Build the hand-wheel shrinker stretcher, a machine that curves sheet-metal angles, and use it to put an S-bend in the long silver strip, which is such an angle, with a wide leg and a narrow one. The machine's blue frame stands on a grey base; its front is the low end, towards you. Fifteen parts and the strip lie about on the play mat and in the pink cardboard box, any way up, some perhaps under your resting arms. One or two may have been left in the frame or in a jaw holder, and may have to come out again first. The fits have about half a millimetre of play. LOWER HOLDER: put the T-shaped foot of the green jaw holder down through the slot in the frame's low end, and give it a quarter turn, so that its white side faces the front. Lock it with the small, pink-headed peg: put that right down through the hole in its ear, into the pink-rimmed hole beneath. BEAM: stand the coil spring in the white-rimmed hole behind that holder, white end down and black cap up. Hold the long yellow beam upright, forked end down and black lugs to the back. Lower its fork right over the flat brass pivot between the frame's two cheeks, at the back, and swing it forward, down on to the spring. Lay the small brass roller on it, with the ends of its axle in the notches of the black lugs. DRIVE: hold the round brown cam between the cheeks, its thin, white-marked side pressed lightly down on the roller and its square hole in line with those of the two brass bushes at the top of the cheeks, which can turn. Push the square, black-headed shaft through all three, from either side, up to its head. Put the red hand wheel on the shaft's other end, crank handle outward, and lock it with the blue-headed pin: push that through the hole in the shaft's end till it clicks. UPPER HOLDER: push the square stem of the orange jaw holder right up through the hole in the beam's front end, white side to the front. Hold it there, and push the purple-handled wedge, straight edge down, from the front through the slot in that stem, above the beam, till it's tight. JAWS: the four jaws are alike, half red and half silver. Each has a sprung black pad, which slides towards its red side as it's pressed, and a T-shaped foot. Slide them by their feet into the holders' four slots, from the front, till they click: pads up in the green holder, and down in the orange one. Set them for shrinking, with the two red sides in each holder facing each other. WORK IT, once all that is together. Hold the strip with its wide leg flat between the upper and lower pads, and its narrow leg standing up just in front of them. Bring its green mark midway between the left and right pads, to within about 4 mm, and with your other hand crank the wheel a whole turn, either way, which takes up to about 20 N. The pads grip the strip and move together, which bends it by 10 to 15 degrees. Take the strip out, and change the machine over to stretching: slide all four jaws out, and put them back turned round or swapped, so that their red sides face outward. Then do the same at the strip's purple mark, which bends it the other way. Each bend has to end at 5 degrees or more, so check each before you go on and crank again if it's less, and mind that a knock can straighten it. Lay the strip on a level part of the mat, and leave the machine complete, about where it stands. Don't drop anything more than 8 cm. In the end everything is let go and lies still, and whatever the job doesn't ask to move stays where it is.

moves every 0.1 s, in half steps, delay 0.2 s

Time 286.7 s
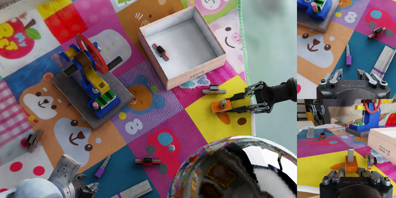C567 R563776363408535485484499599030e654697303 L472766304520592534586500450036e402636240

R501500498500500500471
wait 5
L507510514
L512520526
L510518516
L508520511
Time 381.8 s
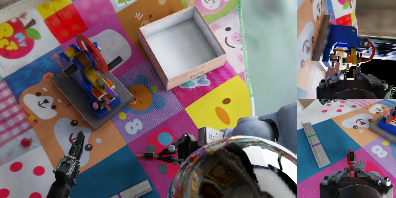C567 R513770325432573508510498599010e644676333 L466744329528504596494400506017e410681200

R460474534498536504491
R455474541500536504491
R451478543500536504491
R449480547500536504491
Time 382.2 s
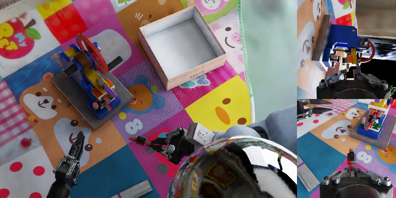C567 R507765333436572527537499593010e638684336 L466744329528504596494400506017e410681200

R469488530499520502491
R472492527499518502491
R473494534500526500491e453550500
R467490533501524503491e452554500
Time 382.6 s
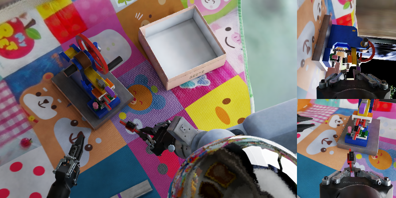C567 R501763340442572538554500584010e628694339 L466744329528504596494400506017e410681200

R474494523499518502491
R479496521499514502491
R481494518501510503491
R486496516501508503491
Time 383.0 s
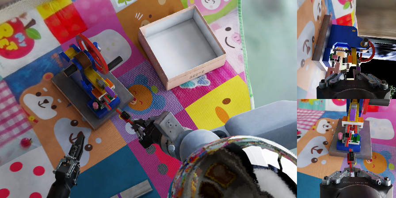C567 R495762345447571546566500576010e621701339 L466744329528504596494400506017e410681200

R488496512499508502491
R489496510500508500491
R487494509500506500491
R487496509499506502491
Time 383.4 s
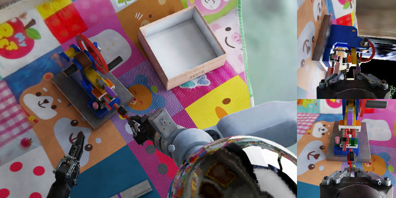C567 R494762348449571549569500572010e617703340 L466744329528504596494400506017e410681200

R490496511501506503491
R493496506
R495496502
R496494503
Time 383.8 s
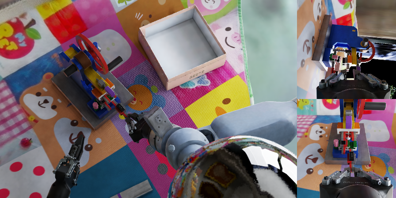C567 R492762349451571550572500570010e614705340 L466744329528504596494400506017e410681200

R496494503
R497496501
R497496501
R497496501
R497496501
R497496501
R497496501
R497496501
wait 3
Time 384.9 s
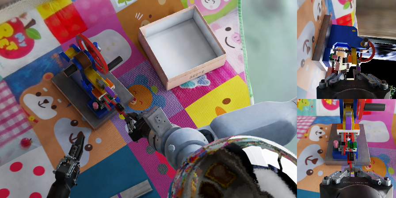C567 R492762349451571551572501569010e614705340 L466744329528504596494400506017e410681200

R500498500498500499491
R501498503496500500491
R500498504
R500498504
R496500505
R491500509
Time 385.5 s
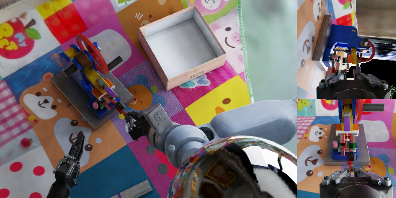C567 R492762350451571550572502569010e614705340 L466744329528504596494400506017e410681200

R490502511
R492502507
R496502505
hold
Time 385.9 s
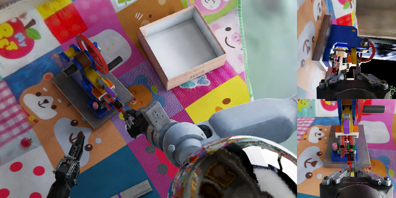C567 R491762352451571550572502569010e614705340 L466744329528504596494400506017e410681200

hold
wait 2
R493500506
R489502510
R487502514
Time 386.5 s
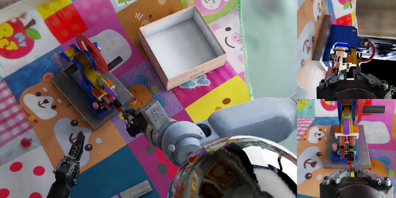C567 R490762352451572549572502569010e613705341 L466744329528504596494400506017e410681200

R492502507
R495502506
R495504506
R491504509
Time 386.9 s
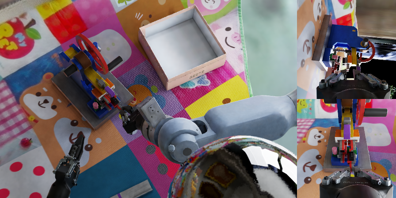C567 R488762354450571550572502569010e611705341 L466744329528504596494400506017e410681200

R491504509
R495504506
R499504502
hold
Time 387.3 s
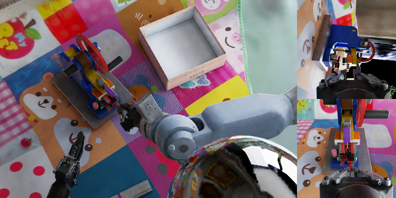C567 R486762356450571550572502569010e610705342 L466744329528504596494400506017e410681200

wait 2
R493502506
R489502510
R491502509
R492502507
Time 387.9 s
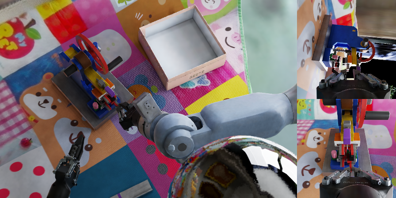C567 R485762357451571550572502569010e609705342 L466744329528504596494400506017e410681200

R492500507
R491500509
R492500507
R495500506
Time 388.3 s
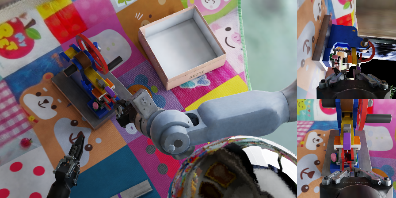C567 R483762359451571550572502569010e608705343 L466744329528504596494400506017e410681200

R494498508
R495498506
R495498506
R495498506
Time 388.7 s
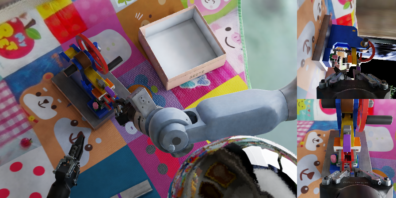C567 R483762359451572549572502569010e607705343 L466744329528504596494400506017e410681200

R495498506
R495498506
R495498506
R495498506
R495498506
R495498506
R495498506
R495498506
R495498506
R495498506
R498500504 L500504491504510511500
R501500498 L499506479509518524500
R501500498500500500514 L489510477510520531500
R500498500500500500507 L490512478510522531500
R500498500500500500505 L490512478510522531500
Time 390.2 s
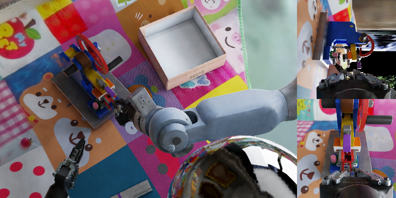C567 R483762359451572549572502569011e607705343 L467745325537503593507400501017e409679200

L489512475508520530500
R505492494 L489512471509520528500
R510484489 L490512469511522529500
R522466477 L488516468510522531505
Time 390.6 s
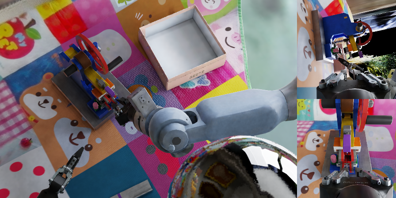C567 R483761359451572549572502569017e608704343 L467747320551506586527404491017e408675200

R532452469 L488514468510520531505
R519464474 L489514466511520529500
R505486489 L488514464511522529500
L486516463510520531500
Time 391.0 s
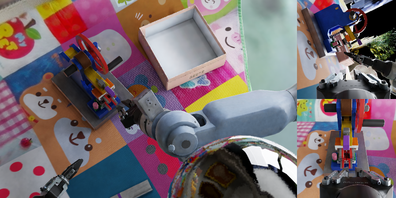C567 R487756355451572549572502569017e610703343 L466750314561511579542411480020e408672199

L486516463510520531500
L492516461511522529500
L489516462511522529500
L488516464511522529500
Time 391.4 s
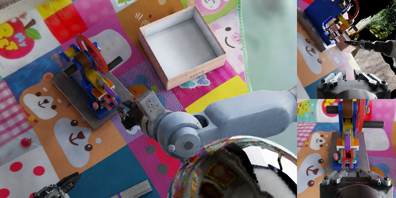C567 R488755354451572549572502569017e611703343 L466754304571520568556425464021e407667198

L488514464511520529500
L490514464511520529500
L491514463511522529500
L494512466512522530500
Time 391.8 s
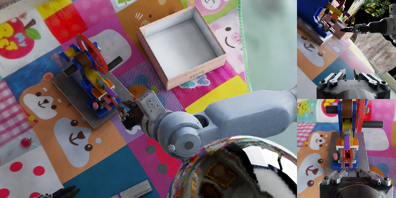C567 R488755354451572549572502569017e611703343 L464758295575531558563441450021e407663197

L493512468512522530500
L495512467511522529500
L495512469511522529500
Re495492506 L496510471511522529500
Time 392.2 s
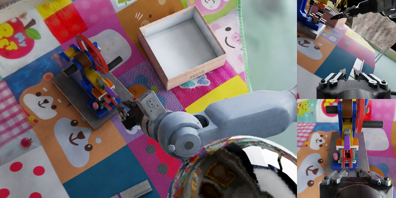C567 R488755354451572549572502569017e611703343 L463761287576543548564459435021e408658196

Re495492506 L497510474511522529500
L499508478512522527500
L501508478512522527500
L501502489508512517500
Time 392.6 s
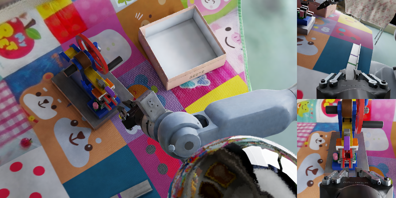C567 R488755354451572549572502569017e611702344 L462765281573556540560477423021e408654194

L502502492508512515500
L499508488508516521500
L500502491508514517500
L502500496506510511500
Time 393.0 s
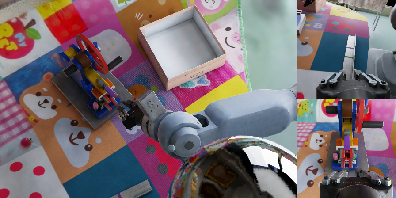C567 R488755354451572549572502569017e611702344 L462767278568564535553489416021e409651193

L503506495506508511500
L503508495506508511500
L503508493504510511500
L504508491504508511500
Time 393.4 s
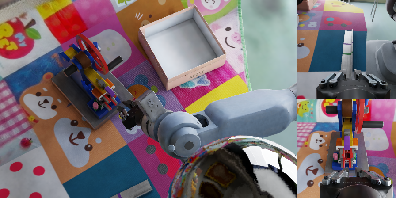C567 R488755354451572549572502569017e611702344 L463768277566567534549496413021e409649193

L502502496501504507500
hold
hold
hold
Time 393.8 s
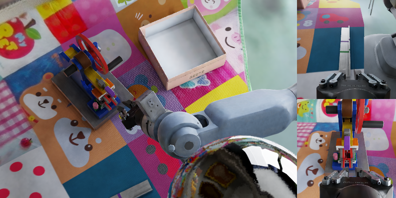C567 R488755354451572549572502569017e611702344 L463769275563571532545499411021e409648193

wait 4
L516504508
L531508514
L529504514
L524508511
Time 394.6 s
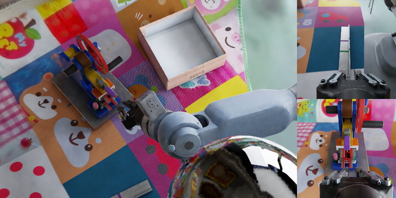C567 R488755354451572549572502569017e611702344 L465770277562571532545500411021e409649193

L520514509
L526512510503498499500
L517508506
L515508500
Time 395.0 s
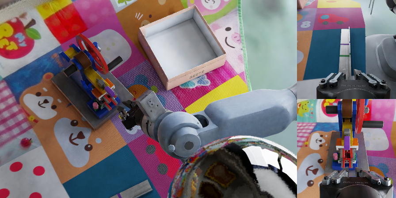C567 R488755354451572549572502569017e611702344 L469771279562571533546501411021e408653194

L512510503
L513512501
L511510501
L508510502
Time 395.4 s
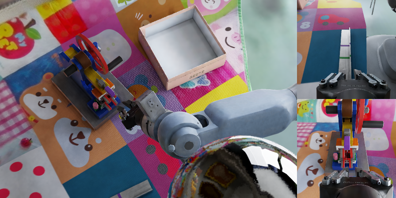C567 R488755354451572549572502569017e611702344 L471773280562571533546501411021e408655194

L508512502
L506510501
L504508500
L502504501
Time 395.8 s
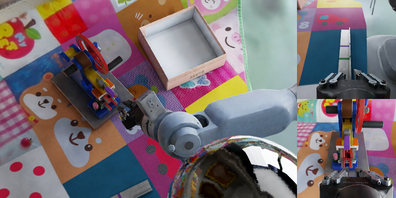C567 R488755354451572549572502569017e611702344 L473774280562571533546501411021e408657195

L501504498
L501504498498500499479
L501504498498500499479
L500502500500500500487
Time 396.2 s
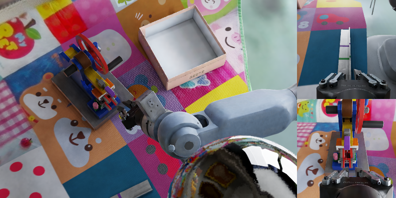C567 R488755354451572549572502569017e611702344 L473775280562571533546501411013e408657195

hold
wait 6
R503496499487502509500 L500496500
R508494497475502517500 L500490500
R522486506473502520500 L500476500
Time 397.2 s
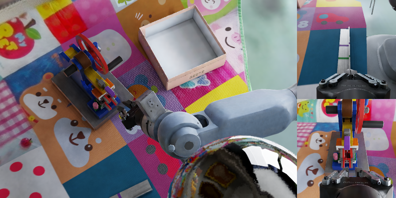C567 R488755353449573546572507569017e614700343 L473775280562571533546501411003e408656195

R526482501470500521500 L502464501
R530482503475502517500 L509458528501496498498
R529482505480502515500 L515456553
R525484498482500516500 L519454564503496499498
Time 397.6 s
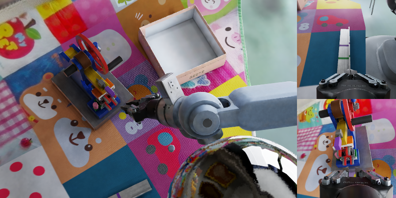C567 R492752353439573531570531565017e628693339 L472770281562572533547500412003e408655195

R530484503481502513500 L518460570503494499498
R529484500481502513500 L520468571501494498498
R530482503482500514500 L521470574501496498498
R519492502489500506500 L516478547
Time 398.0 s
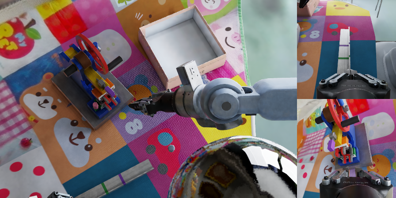C567 R497749352432570522566545560017e637687335 L475764293560572535550500414003e408658196

R519494507489502506500 L513480548503498499498
R522488501483500512500 L514482560501496498498
R532490508482502511500 L517476576504496497498
R521496507489502506500 L509484548
